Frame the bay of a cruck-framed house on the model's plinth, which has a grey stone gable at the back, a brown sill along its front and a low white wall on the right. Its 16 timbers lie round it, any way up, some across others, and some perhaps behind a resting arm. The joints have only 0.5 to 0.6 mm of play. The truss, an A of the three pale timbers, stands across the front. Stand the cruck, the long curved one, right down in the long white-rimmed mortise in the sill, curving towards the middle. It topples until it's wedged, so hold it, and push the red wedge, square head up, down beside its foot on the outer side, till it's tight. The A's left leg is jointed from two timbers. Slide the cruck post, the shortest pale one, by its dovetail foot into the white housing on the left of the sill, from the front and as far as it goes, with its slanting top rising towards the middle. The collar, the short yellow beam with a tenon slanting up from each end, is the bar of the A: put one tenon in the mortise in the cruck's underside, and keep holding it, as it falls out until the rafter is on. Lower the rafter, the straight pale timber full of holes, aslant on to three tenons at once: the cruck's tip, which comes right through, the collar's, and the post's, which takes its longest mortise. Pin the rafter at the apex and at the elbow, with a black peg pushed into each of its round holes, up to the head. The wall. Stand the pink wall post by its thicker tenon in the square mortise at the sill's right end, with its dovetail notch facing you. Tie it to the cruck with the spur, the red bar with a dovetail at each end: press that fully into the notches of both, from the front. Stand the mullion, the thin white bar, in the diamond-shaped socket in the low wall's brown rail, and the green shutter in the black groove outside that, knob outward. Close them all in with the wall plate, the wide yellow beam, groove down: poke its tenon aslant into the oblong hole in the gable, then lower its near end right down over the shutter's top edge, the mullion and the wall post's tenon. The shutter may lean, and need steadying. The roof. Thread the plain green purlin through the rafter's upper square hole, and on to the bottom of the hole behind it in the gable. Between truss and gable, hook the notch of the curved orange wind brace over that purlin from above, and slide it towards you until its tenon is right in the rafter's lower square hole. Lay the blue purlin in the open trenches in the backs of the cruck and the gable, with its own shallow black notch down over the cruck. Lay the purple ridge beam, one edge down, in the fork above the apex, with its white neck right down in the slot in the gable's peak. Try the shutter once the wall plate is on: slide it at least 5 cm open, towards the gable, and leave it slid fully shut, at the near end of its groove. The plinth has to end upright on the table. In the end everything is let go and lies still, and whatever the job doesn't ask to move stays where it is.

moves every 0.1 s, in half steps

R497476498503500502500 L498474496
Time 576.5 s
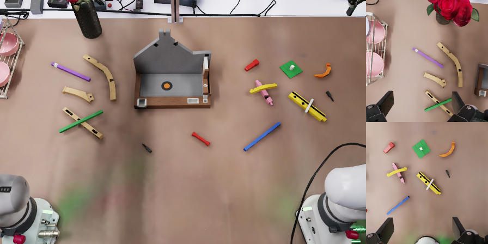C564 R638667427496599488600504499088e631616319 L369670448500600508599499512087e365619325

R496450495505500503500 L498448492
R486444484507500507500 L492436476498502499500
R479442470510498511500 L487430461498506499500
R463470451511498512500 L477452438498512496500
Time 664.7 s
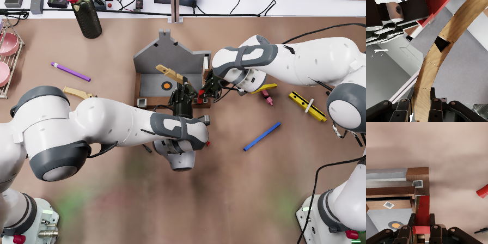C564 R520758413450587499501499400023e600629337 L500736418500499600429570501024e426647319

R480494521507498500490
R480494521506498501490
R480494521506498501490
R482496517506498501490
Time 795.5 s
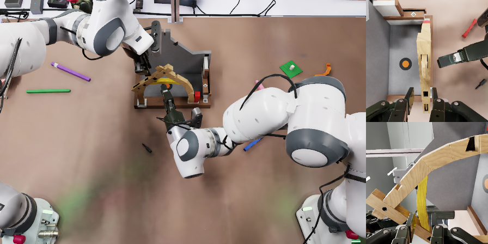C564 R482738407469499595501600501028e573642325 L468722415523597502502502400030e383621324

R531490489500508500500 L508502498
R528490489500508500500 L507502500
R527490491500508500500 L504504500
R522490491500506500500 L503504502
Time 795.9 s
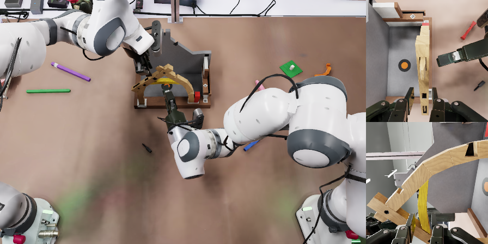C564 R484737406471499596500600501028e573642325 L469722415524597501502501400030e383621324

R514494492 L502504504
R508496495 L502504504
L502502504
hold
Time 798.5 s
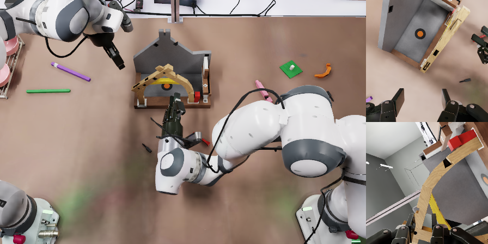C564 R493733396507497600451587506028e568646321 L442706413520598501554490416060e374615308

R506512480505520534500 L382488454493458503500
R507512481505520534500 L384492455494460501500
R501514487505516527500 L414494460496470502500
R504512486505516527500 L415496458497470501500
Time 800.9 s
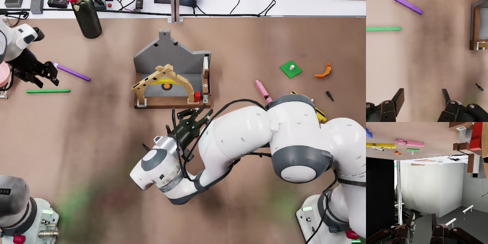C564 R524729381567500575425502567028e563652320 L383719398524597499597476499060e367614285

R566506504534532540500 L495506497503490502500
R570502506534532540500 L495506497503490502500
R573498508535532538500 L496506495502492501500
R576494507536532537500 L497504493
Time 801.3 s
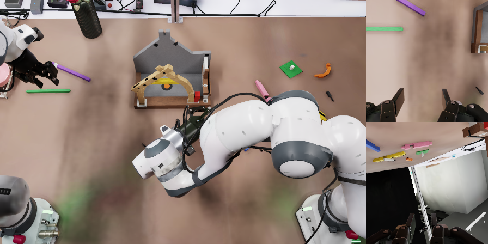C564 R534730381578502563439478576028e565651322 L382720398523597500597477503060e367614285

R579492510537532535500 L500500493
R584490510540530534500 L499496494
R589492513541530533500 L500494496
R593492514542530531500 L500494496
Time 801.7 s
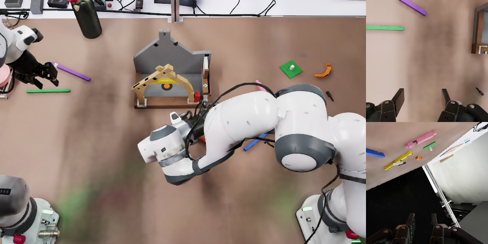C564 R546729382587504549457454578028e567649325 L382720397523597501597477504060e367614284

R594494516540530530500 L501496498
R595496517541530528500
R590500521540526527500
R582502521536522525500
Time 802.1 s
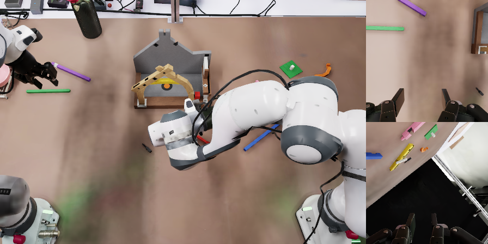C564 R558728384593505536476436573028e572645328 L382720397523597502597477504060e367614283

R569504518531518522500
R547504511523512517500
R540504508519510514500
R532506509518508513500
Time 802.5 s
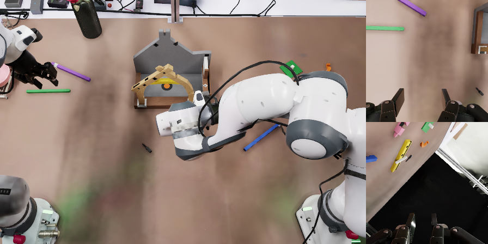C564 R565727386595507529485427567028e575643330 L382720397523597502597477504060e367614283

R532506509516508512500
R531506510516508512500
R531506510514506511500
R529506511514506511500
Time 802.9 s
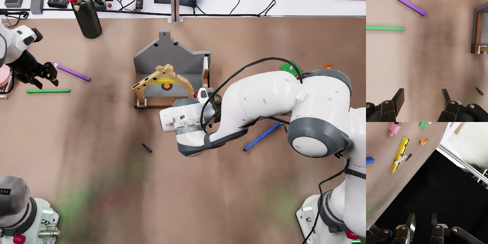C564 R569728386596508526490423563028e576642330 L382720397523597501597477503060e367614283

R530506509514506511500
R527506510512506510500
R521506508511504509500
R516506505506502509500
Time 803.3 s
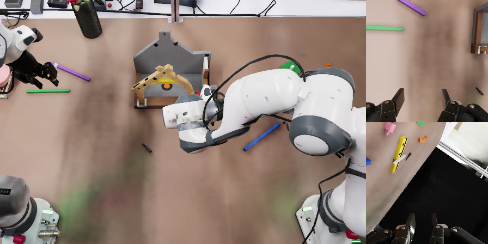C564 R571728387597509523493420560028e577641331 L382720397523597501597477503060e367614283

R511506505505500508500
R510506504505500508500
R510506504505500508500
R507506504505500508500
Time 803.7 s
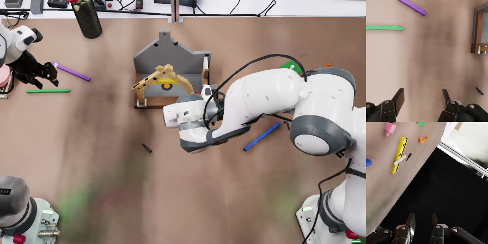C564 R572728387597510523494420559028e577641331 L382720397523597501597477503060e367614283

R508504503504500505500
R506502501
R503502502
R502502501
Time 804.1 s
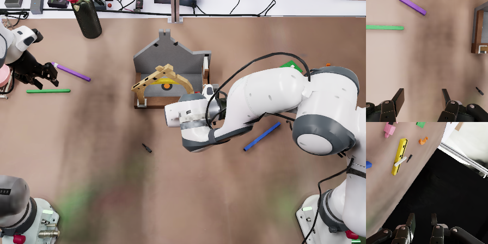C564 R573728387597511523495419558028e578640330 L382720397523597501597477503060e367614284

hold
R525502509513510506500
R553502517525520509500
R576504526535528512500
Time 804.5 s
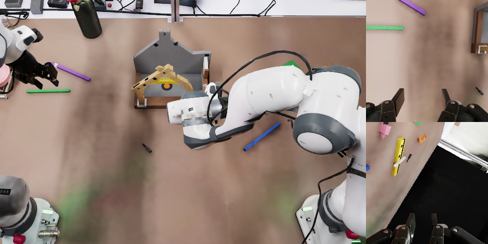C564 R577729388597512519500414551028e580639331 L382720397523597501597477503060e367614284

R589504532538532515500
R592504534541534514500
R589504532542532512500
R584504532543532510500
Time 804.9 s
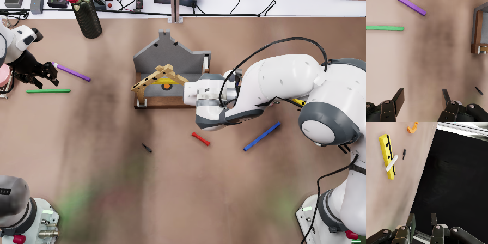C564 R591730394599516505514406530028e585637335 L382720397523597501597477503060e367614284

R581506532542532508500
R579508533542532508500
R578510535542532505500
R576512536542534505500
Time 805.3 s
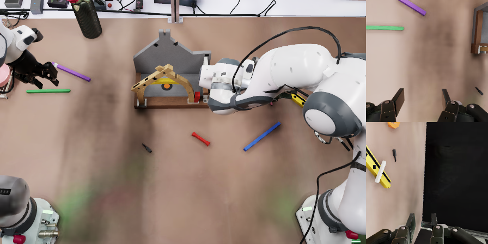C564 R604731399597521491521402505028e590636339 L382720397523597501597477503060e367614284

R575512538541534502500
R573512541541534502500
R571514545542534501500
R566514549542536501500
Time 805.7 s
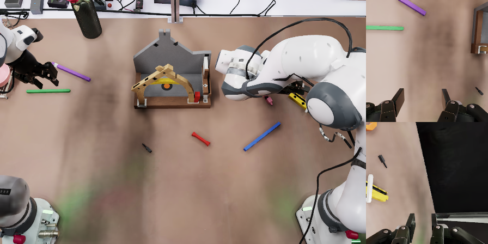C564 R618734404594526479522405480028e594636342 L382720397523597501597477503060e367614284

R561516553542536498500
R556518557541538495500
R554522560540538492500
R552530564539538491500
